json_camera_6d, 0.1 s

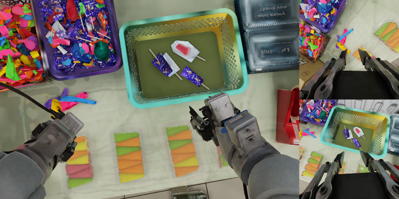R 123 11 645, -23 -41 89, 89 -45 2, 52. L -201 73 656, -3 -16 99, 73 67 13, 35. Camera 783, 0 -8 -100
{"right": {"position": [0.123, 0.011, 0.645], "rotation": [-0.395, -0.793, -0.464, 0.891, -0.454, 0.018], "gripper": 0.052}, "left": {"position": [-0.201, 0.073, 0.656], "rotation": [0.684, -0.723, -0.100, 0.729, 0.672, 0.130], "gripper": 0.035}}

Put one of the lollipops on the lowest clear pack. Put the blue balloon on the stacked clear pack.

{"right": {"position": [0.112, -0.014, 0.650], "rotation": [-0.448, -0.805, -0.388, 0.873, -0.487, 0.003], "gripper": 0.051}, "left": {"position": [-0.211, 0.055, 0.661], "rotation": [0.777, -0.629, -0.025, 0.628, 0.771, 0.106], "gripper": 0.034}}
